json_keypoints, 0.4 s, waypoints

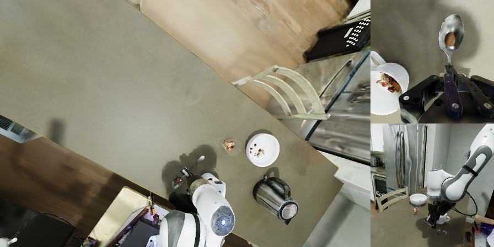R 392 153 62, -9 2 -100, 24 97 -1, 5. Camera 576 465 771, -1 -24 -97, 57 -80 19
{"arm": {"points": [402.9, 151.1, 181.6, 389.0, 141.1, 62.2, 394.9, 165.0, 62.1]}}

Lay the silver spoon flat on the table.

{"arm": {"points": [394.6, 161.1, 155.5, 382.1, 153.7, 36.0, 387.3, 173.0, 35.9]}}
